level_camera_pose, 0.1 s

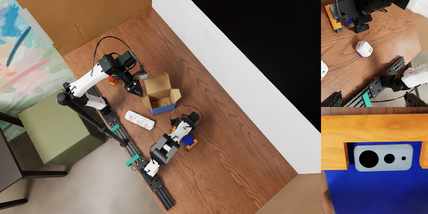R 159 1324 242, 1 100 -1, 79 0 62, 94. L -91 994 397, 61 60 -51, 11 -71 -70, 46. Camera 1349, 1 95 31, 100 -1 0
R540831310501600499579500562094 L477749349561560449511429430046

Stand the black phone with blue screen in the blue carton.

R539828310500600498578501562095 L477749349561560449511429430047
